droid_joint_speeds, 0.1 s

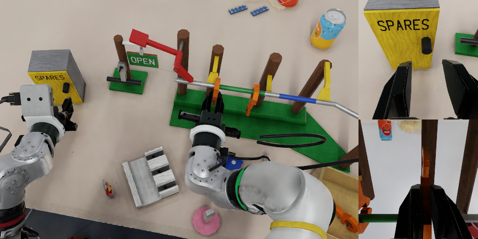R joints -102 -33 133 -6 -73 55 67, 407 -55 138, 99 3 -14, -3 100 0, 9. L joints -19 29 21 -32 -58 69 39, 344 254 106, 87 24 -42, 27 -96 0, 32. Camera 75 -59 662, 45 10 -89, 22 -97 0

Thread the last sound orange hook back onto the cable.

[0.00, -0.03, 0.00, -0.01, 0.00, -0.01, -0.02, 1.00, 0.00, 0.00, 0.00, 0.00, 0.00, 0.00, 0.00, 0.61]
